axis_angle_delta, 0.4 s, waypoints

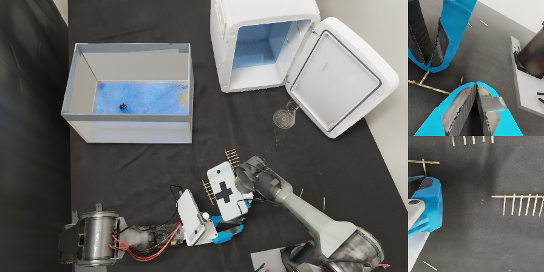R 158 -153 16, -6 3 -100, 94 34 -5, 1. L 82 -148 20, 23 -89 -40, -83 -39 40, 0. Camera 20 -30 968, 36 1 -93, 7 -100 1

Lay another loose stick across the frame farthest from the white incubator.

right position: 0.1 0.0 0.0; rotation: 0.59 -0.78 -0.20 0.6; gripper: 1.6
left rotation: -0.47 0.26 0.84 0.2
